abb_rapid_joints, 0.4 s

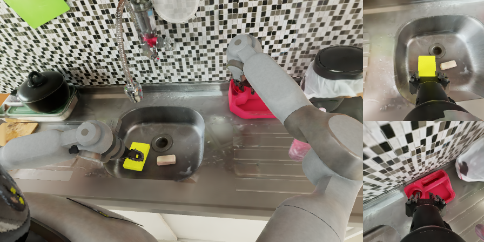R joints 12 73 -49 60 137 -35 71, 723 -110 59, 42 -5 -91, -19 -98 -3, 38. L joints 52 -26 11 -132 -128 22 -84, 342 240 -42, 31 6 -95, 18 -98 -1, 67. Camera 60 -189 704, 53 34 -78, 39 -91 -13
T_ROB_R: MoveAbsJ [11.9,72.9,-48.6,60.1,136.8,-35.0,71.4], vmax, fine, tool0;
T_ROB_R: g_MoveTo 37.8;
T_ROB_L: MoveAbsJ [52.0,-26.3,10.7,-131.7,-127.6,22.0,-84.3], vmax, fine, tool0;
T_ROB_L: g_MoveTo 66.6;

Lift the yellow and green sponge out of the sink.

T_ROB_R: g_MoveTo 38.1;
T_ROB_L: MoveAbsJ [50.4,-26.5,11.1,-131.9,-125.6,23.2,-82.4], vmax, fine, tool0;
T_ROB_L: g_MoveTo 25.2;
